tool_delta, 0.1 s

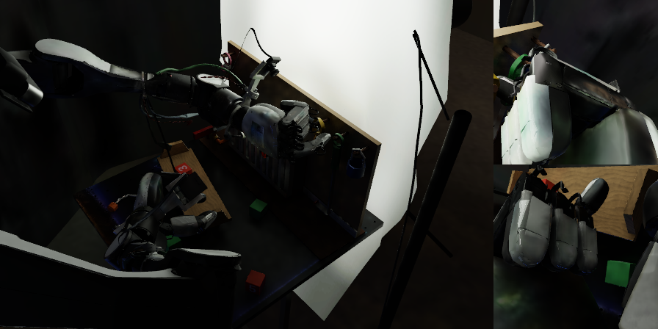R -84 679 636, 63 72 29, 42 0 -91, 34, tips 37 101 65, 38 40 72, 24 73 2, 39 70 -12, 51 69 -27. L 136 557 718, 88 39 26, 34 -15 -93, 30, tips 11 -102 87, 10 -46 88, 14 -77 23, 30 -77 13, 48 -76 3. Camera 775, 0 67 75, 100 0 0

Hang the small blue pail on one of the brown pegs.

R500500500500500500498t500500500i500501500 L500500500500500500502t500500500
